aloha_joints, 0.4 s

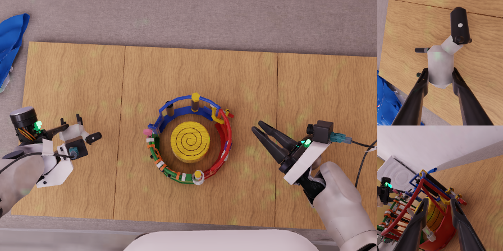R joints -17 -31 36 20 73 34 -2, 303 -111 112, 71 71 -3, 48 -51 -72, 26. L joints -77 61 -123 12 -39 -5 -6, 300 245 86, 49 -35 -80, -87 -24 -42, 27. Camera 141 26 1058, 18 0 -98, -3 -100 0
[-1.347, 1.063, -2.140, 0.214, -0.673, -0.093, -0.099, 0.64, -0.302, -0.538, 0.634, 0.349, 1.279, 0.586, -0.042, 0.62]

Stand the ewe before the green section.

[-1.370, 1.147, -2.144, 0.082, -0.738, -0.143, -0.048, 0.00, -0.302, -0.538, 0.634, 0.349, 1.279, 0.586, -0.042, 0.61]
